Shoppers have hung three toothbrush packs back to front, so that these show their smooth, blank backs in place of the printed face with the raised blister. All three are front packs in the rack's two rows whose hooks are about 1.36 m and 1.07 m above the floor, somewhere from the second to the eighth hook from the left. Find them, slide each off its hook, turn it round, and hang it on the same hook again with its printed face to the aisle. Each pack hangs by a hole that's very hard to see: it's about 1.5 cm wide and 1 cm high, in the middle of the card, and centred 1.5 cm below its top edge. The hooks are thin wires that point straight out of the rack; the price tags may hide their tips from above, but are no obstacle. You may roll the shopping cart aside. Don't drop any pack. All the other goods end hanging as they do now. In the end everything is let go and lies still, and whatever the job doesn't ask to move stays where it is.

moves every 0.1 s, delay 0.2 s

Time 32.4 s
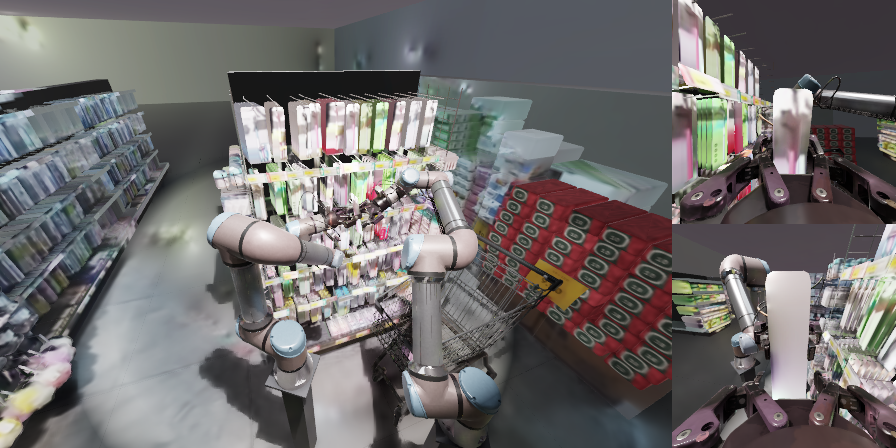C532 R528656498420546461455497589079 L531643498589500546546503411054

R558491515501506502500 L496496523497478502490
R574494515502510502500 L495494534496467503490
R589497516502513503500 L493493544494456504490
R599497516503515503500 L491492551493449504490
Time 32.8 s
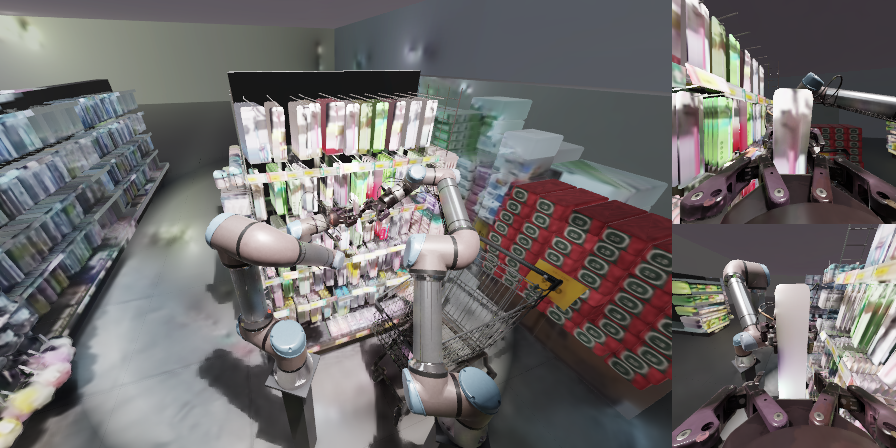C532 R537653501419546463457496590079 L531643501585502553553502415054

R604498516503516504500 L488491554492444504490
R608498517503516504500 L487490555492442504490
R609498517504517504500 L486488556491439502490
R610498516504517504500 L486487557491437501490
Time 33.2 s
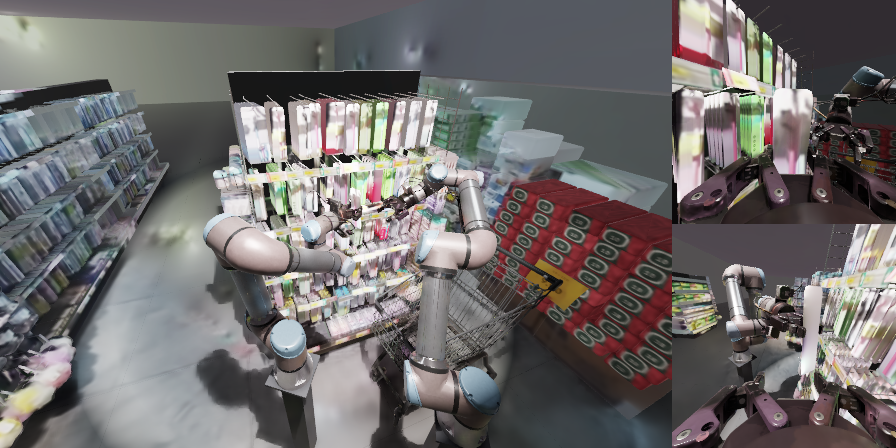C532 R563653506414544476470493595079 L530642515555510583584500445054

R607498516504517503500 L487487556491437500490
R604498515504516503500 L488486554492437499490
R585499512503513503500 L488486550494447499490
R567500510503510502500 L488487547496456499490
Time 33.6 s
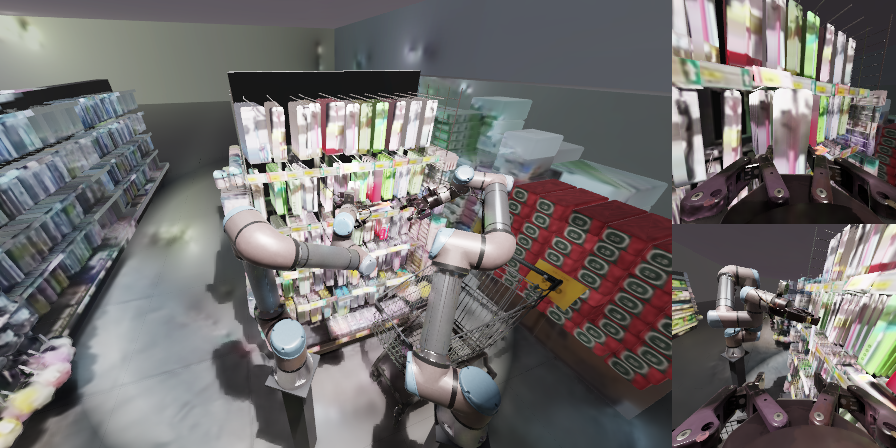C532 R589652510410542489483489598079 L527641529507519598600498493054

R544501507502507501500 L487489545498470500490
R526501504501504501500 L486492545499481500490
R514500502 L486494541500490500490
R507500501 L488496536500495500490
